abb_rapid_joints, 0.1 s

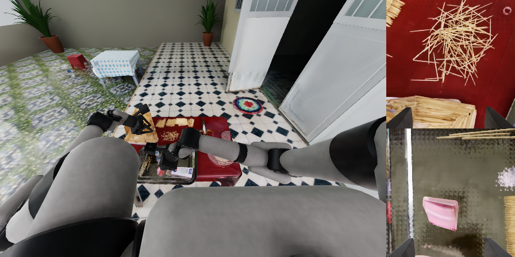R joints -26 9 -70 -112 12 70 -18, 331 190 65, 3 50 -86, 100 -7 -1, 41. L joints 3 54 11 -113 8 26 -73, 521 286 106, 29 -60 -75, -90 -43 0, 44. Torso joints 346. Base. Camera 65 61 580, 69 -1 -72, -1 -100 0
T_ROB_R: MoveAbsJ [-26.2,9.3,-70.0,-111.7,11.8,70.4,-18.3], vmax, fine, tool0;
T_ROB_R: g_MoveTo 41.2;
T_ROB_L: MoveAbsJ [3.1,54.4,10.8,-113.1,7.9,26.0,-73.1], vmax, fine, tool0;
T_ROB_L: g_MoveTo 44.1;
Set_torso [345.9];
Set_base [0.0,0.0,0.0];

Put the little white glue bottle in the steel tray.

T_ROB_R: MoveAbsJ [-25.8,13.3,-66.1,-116.0,13.2,72.3,-16.4], vmax, fine, tool0;
T_ROB_R: g_MoveTo 42.4;
T_ROB_L: g_MoveTo 44.6;
